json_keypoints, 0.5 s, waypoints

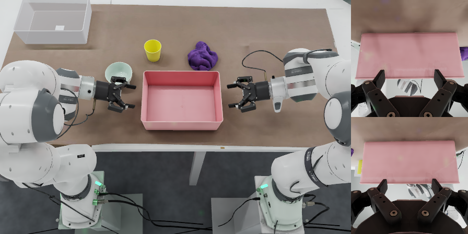R 332 -184 98, 1 94 -33, -100 1 1, 88. L 329 190 89, 2 -93 -36, 100 2 1, 88. Camera -276 30 1121, 45 0 -89, 1 -100 1
{"right": {"points": [331.8, -297.1, 137.6, 386.2, -184.5, 97.2, 278.7, -183.5, 98.0]}, "left": {"points": [326.5, 301.8, 132.6, 382.6, 190.9, 89.7, 275.0, 189.2, 88.5]}}

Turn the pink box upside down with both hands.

{"right": {"points": [334.8, -278.4, 92.7, 387.5, -165.2, 51.5, 279.9, -166.1, 51.9]}, "left": {"points": [329.6, 282.1, 94.6, 383.8, 169.6, 53.3, 276.2, 169.3, 53.2]}}
